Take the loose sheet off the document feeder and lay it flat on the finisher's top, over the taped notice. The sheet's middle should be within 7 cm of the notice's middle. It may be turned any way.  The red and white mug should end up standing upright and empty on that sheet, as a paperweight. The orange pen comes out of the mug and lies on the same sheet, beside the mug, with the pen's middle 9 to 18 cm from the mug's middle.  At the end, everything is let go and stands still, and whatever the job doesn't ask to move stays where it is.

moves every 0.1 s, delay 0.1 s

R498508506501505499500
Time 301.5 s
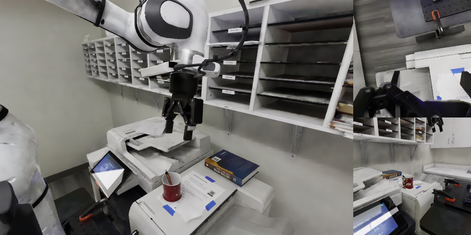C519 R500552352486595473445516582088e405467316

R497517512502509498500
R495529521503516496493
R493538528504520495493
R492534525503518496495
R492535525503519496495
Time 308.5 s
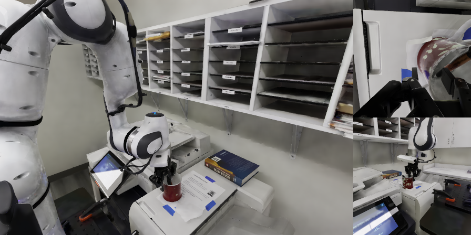C519 R486637404507600507571490569040e443478354

hold
hold
hold
R499499499499500500460
R499499499499500500460
R499499499500500500463
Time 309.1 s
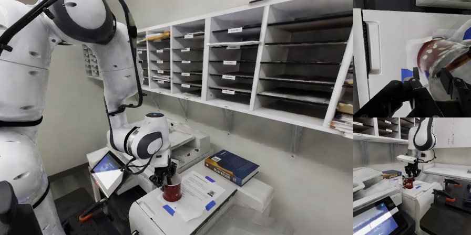C519 R486637404507600507571490569032e444478354

R499499499500500500473
R500499499500500500483
R500499499500500500493
R500499499500500500494
R500499499500500500495
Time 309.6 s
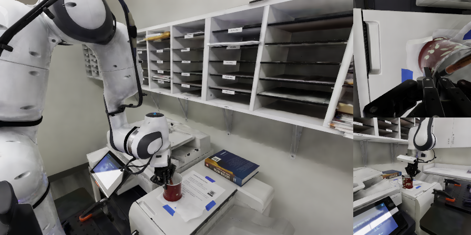C519 R486637404507600507571491570006e443478354

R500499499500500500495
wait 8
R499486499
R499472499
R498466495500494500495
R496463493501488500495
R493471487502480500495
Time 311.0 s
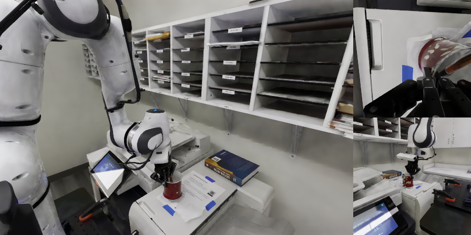C519 R486632403506600505570492571006e441476351

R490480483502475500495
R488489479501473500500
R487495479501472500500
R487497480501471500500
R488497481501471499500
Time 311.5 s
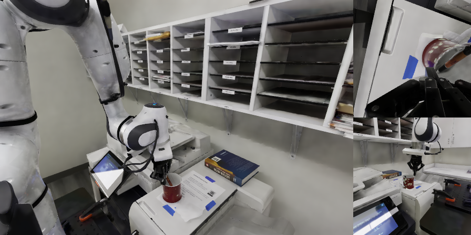C519 R484626397503600507547492588001e435471344

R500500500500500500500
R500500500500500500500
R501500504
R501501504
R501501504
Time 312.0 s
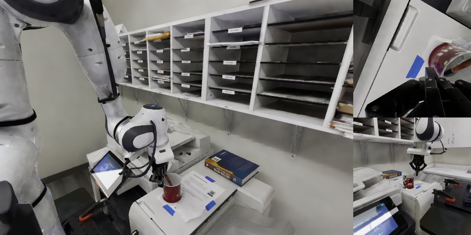C519 R482626394502600508536492593001e433471342

R506499509500504500516
R511497514501508499516
R516496520501511499531
R518497523501513499521
R515505522501511500523
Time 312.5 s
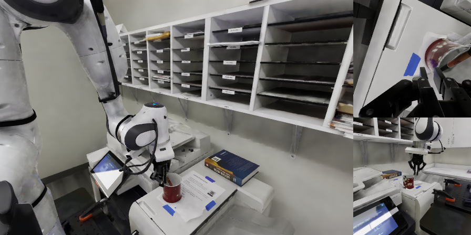C519 R485625396504600508543491590020e434471343

R512513519501509500518
R507523514500506501508
R505528511500503500500
R504529511
R504525511
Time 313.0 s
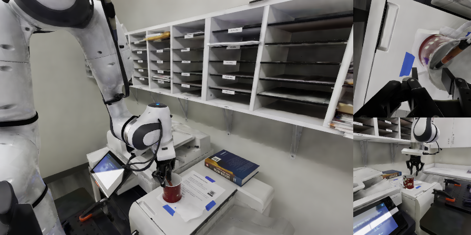C519 R487627399504600507551492586040e437473345

R504522511
R504519511
R505517511
R504517510
R504517510
